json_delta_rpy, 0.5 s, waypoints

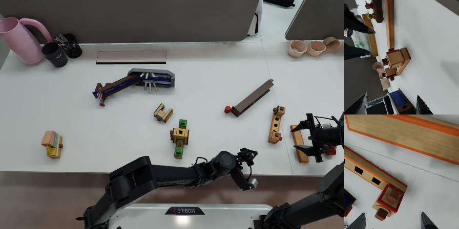R 296 -427 80, 28 39 -88, -93 -13 -36, 54. L 230 -247 85, 39 -84 -37, -2 40 -92, 49. Camera 2 7 865, 46 4 -89, 1 -100 -4

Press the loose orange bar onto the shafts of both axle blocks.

{"right": {"position": {"x": -11.4, "y": -21.8, "z": -3.5}, "rotation": {"roll": -22.4, "pitch": -9.9, "yaw": 28.4}, "grip": 0.63}, "left": {"position": {"x": -0.1, "y": -0.2, "z": 0.2}}}
